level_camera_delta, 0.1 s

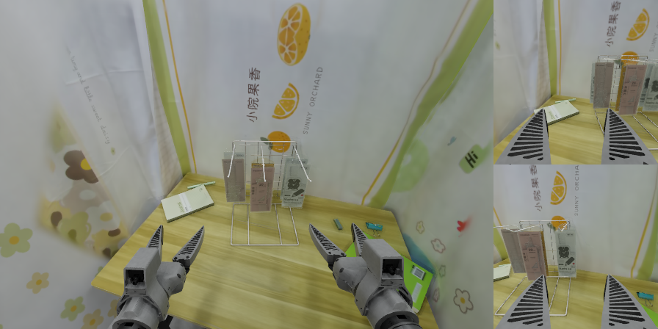R 232 449 338, -2 27 96, 100 0 2, 105. L -178 465 342, 4 20 98, 100 -2 -4, 105. Base. Camera 673, 0 58 82, 100 0 0

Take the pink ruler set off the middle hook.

R488503509502499500501 L509503511506501500501 B500500500
